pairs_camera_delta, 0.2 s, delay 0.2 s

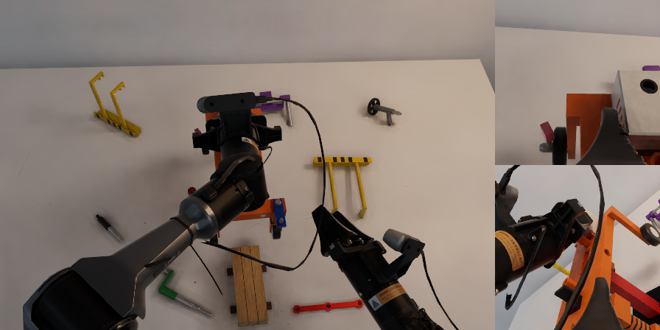R 128 81 697, -44 -72 53, 57 24 79, 50. L -23 -79 791, -8 -46 88, 99 -9 5, 48. Camera 813, 0 -54 -84

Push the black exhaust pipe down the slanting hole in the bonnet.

R: position x=+0 y=+0 z=+0 grip=+1 | L: position x=-9 y=+24 z=-44 rotation rx=-5.0 ry=+3.2 rz=-2.8 grip=-1
